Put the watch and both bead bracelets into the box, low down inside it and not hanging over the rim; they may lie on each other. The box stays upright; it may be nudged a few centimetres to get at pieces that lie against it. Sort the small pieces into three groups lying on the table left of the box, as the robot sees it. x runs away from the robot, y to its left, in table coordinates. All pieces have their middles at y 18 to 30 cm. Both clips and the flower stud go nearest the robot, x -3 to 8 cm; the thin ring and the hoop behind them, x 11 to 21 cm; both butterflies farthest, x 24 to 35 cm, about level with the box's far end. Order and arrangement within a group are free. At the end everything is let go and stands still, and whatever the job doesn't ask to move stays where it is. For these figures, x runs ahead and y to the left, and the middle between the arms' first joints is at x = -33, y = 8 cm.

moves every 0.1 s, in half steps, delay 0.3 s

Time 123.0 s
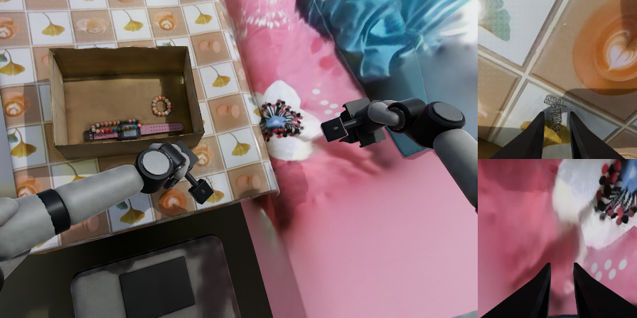C568 R611659316499600499465500594021e614567236 L514699295499600500432499426020e452609241

L498512491498500499494
L498510491498500499495
L500500500500500500495
L500500500500500500495
L500500500500500500495
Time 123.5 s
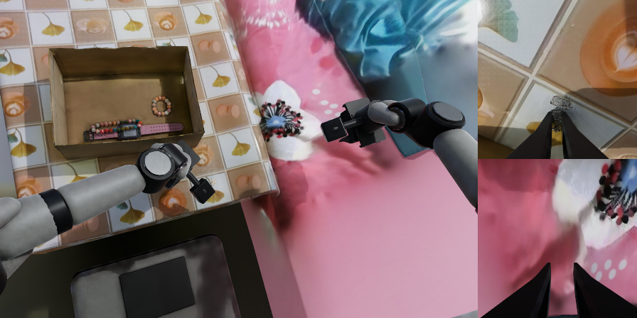C568 R611659316499600499465500594021e614567236 L515699295499600501432501427008e452610241

L498502501500500500495
L498502501500500500506
hold
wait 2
L496502501
hold
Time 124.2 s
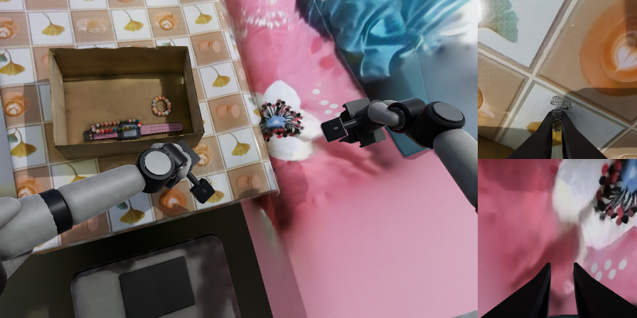C568 R611659316499600499465500594021e614567236 L515699295499600501432501427008e451609241

hold
L498488499
L498476499
L478454481500484500500
L457434469502470501500
L430454469499468502500
L418482476499472502500
L418496480499474502500
L427496480500476500500
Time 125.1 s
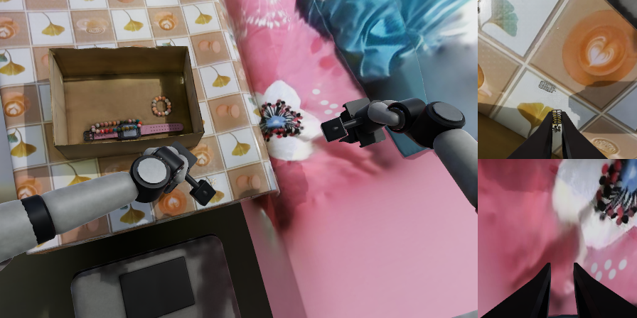C568 R611659316499600499465500594021e614567236 L510690290501600502442502418008e445605237

L430496482501474498500
L428496483502474499500
L426496482502474501500
L427494485502474501500
L431494486502474499500
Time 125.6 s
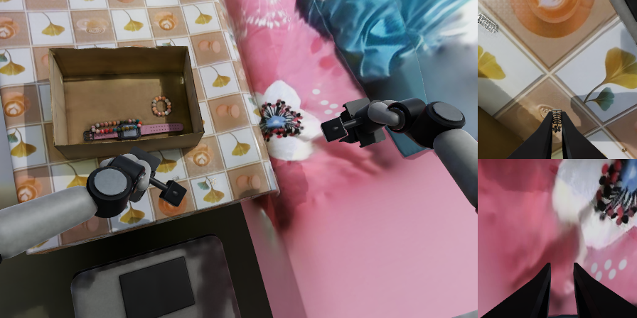C568 R611659316499600499465500594021e614567236 L490690285499600500462500408008e434600228

L431494488502474499500
L429498485501474498500
L434500485501476498500
L456498493502484501500
L473510500502490501500
